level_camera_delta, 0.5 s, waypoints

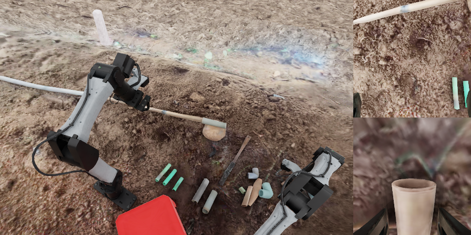R 510 891 362, -28 96 -5, 82 26 52, 48. L -162 584 598, 23 89 39, 86 1 -51, 98. Camera 1254, 0 75 66, 100 0 0

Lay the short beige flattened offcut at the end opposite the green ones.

R499501500501501502501 L500500500500500500501
